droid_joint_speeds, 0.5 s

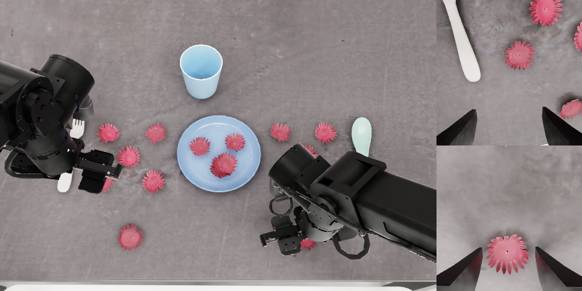R joints 43 83 44 -51 0 27, 158 -156 15, -1 -1 -100, 26 -97 1, 47. L joints -23 85 64 -70 0 -7, 226 212 94, -1 0 -100, -25 -97 0, 57. Camera -5 6 730, 42 -2 -91, 0 -100 2

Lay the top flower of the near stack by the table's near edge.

[0.00, -0.07, 0.11, -0.18, 0.00, -0.01, 0.47, -0.13, 0.09, 0.08, 0.01, 0.01, -0.13, 0.35]
